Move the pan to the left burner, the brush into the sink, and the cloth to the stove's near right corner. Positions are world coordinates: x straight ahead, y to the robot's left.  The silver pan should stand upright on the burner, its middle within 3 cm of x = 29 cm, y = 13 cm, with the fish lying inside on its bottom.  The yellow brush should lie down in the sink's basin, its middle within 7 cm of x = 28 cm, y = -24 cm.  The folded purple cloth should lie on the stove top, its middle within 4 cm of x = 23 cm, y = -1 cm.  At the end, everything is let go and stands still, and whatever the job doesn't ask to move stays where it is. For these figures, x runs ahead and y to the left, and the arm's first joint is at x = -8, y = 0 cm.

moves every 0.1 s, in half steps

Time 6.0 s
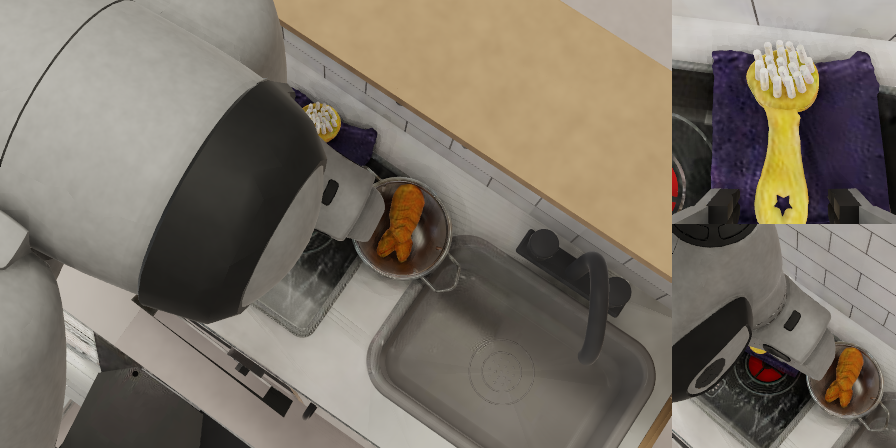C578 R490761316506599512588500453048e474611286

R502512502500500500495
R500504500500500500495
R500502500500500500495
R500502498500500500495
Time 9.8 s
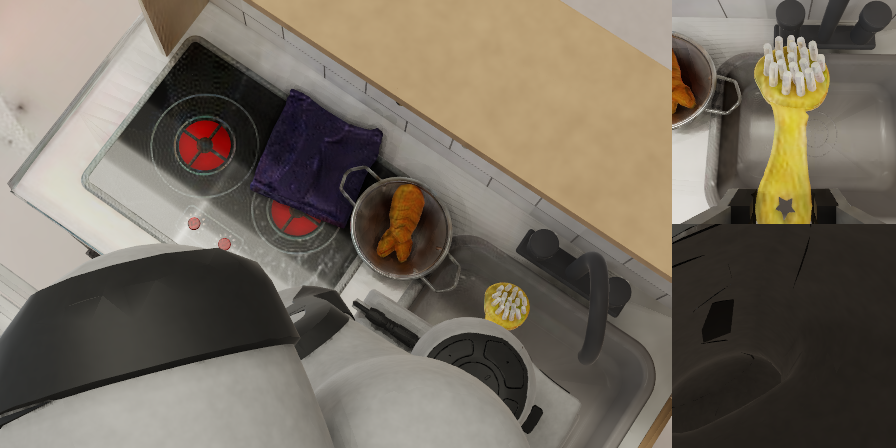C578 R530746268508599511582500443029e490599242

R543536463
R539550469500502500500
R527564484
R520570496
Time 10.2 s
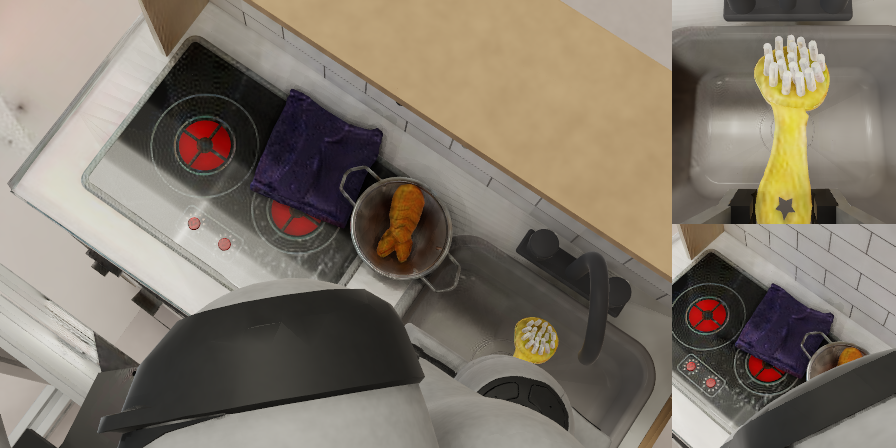C578 R536757263508599511581500442029e500607241

R514568503
R512560503
R506544502
R504536504
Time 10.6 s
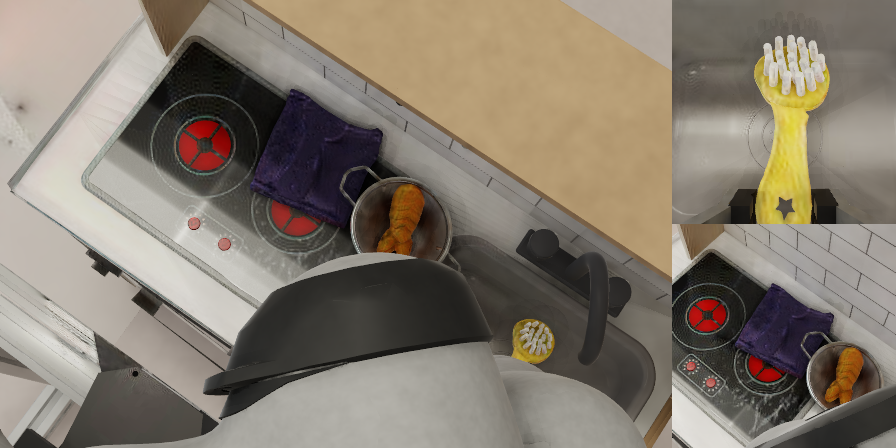C578 R538768264508599511581500442029e508618245

R506530502
R506528502
R504524500
R502518500
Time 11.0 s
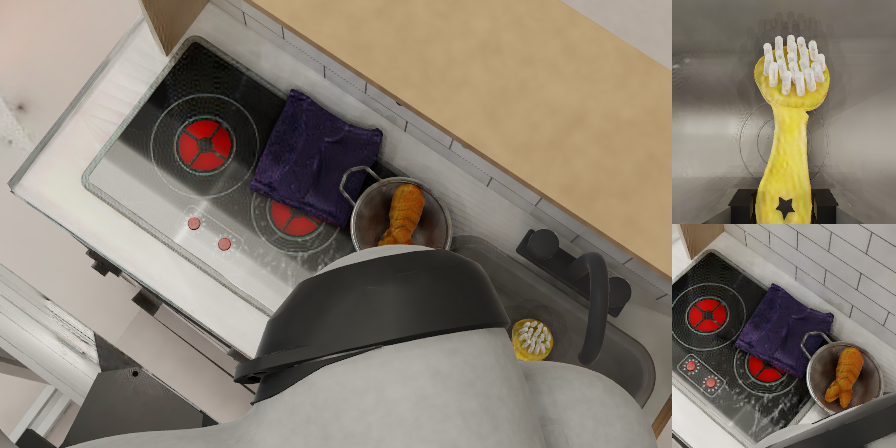C578 R538772264508599511581500442029e511622247

R502516500
R502518500
R502518500
R502516500
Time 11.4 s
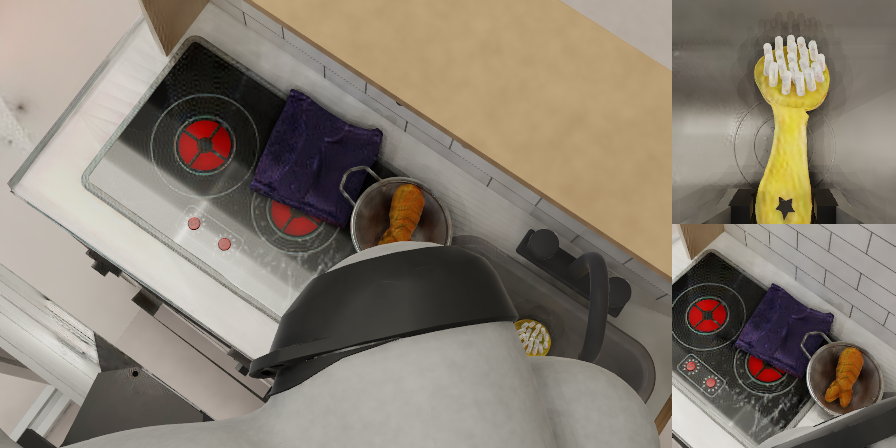C578 R538775265508599511581500442029e512625247

R502510500500500500514
R502506498500500500514
R502504498500500500510
R502504498
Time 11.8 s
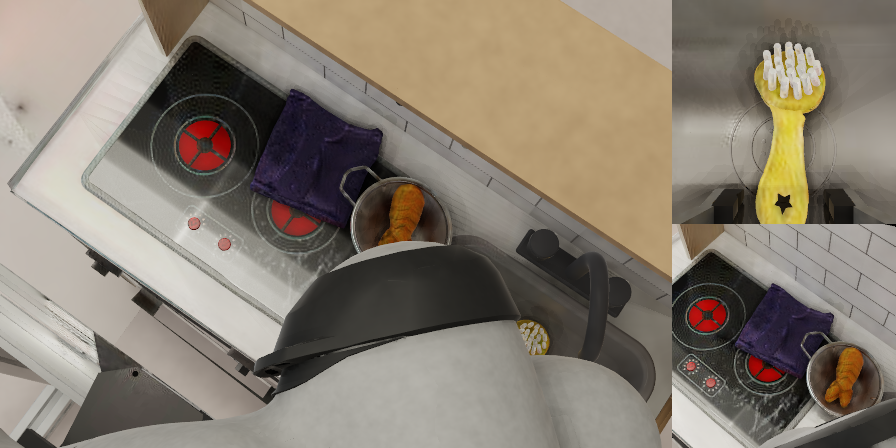C578 R539776265508599511581500442043e513626248

hold
hold
hold
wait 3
R498476498
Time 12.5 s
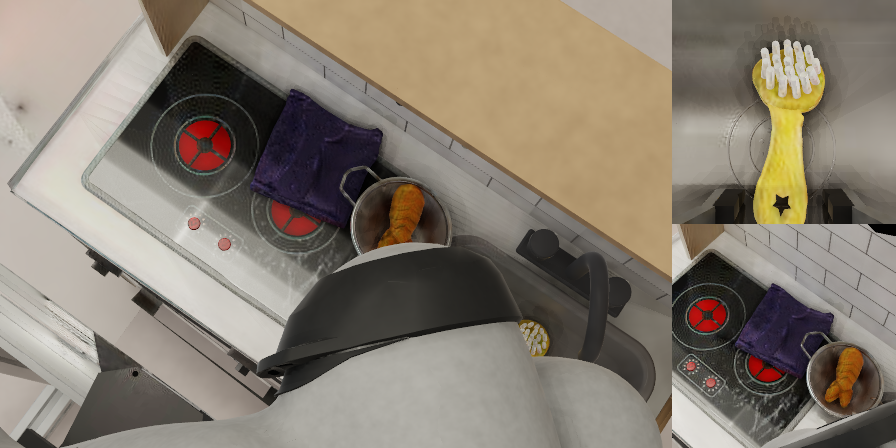C578 R539776265508599511582500442042e512625247

R494452494
R491430491
R490430493
R490434495
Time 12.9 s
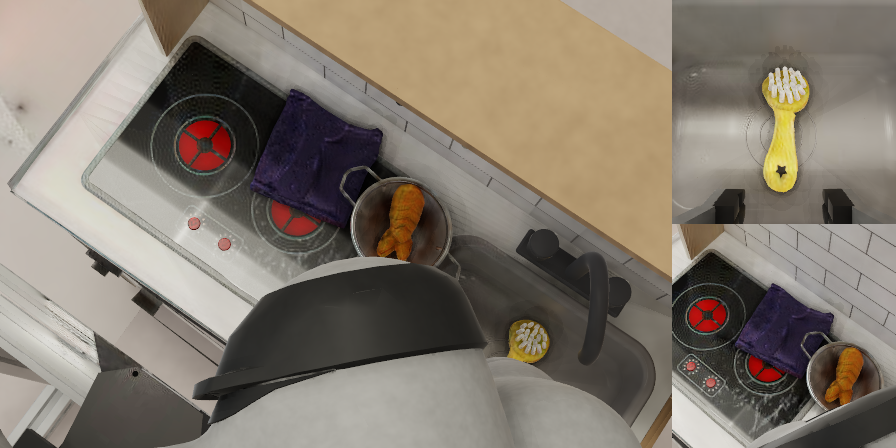C578 R538764263508599511582500442042e506614244

R490434495
R482434505500494498500
R475438512500488498500
R463456531498480496500
